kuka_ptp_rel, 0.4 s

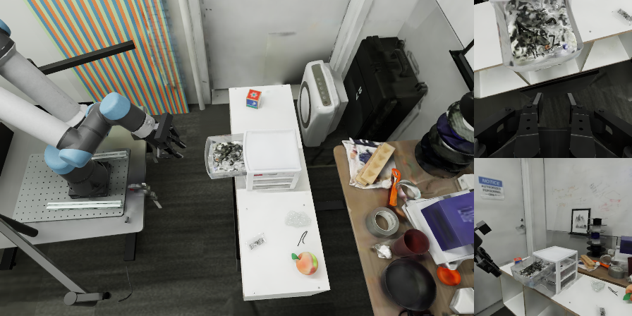R joints -205 -116 147 -151 -81 -7, 396 4 197, 51 -7 -85, -25 -97 -7, 30. Camera 573 -531 1134, 2 46 -89, 100 -7 -1

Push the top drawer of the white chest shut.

PTP_REL {A1 -1.90, A2 21.41, A3 5.38, A4 -34.44, A5 7.16, A6 -8.62}
GRIP(1.6)
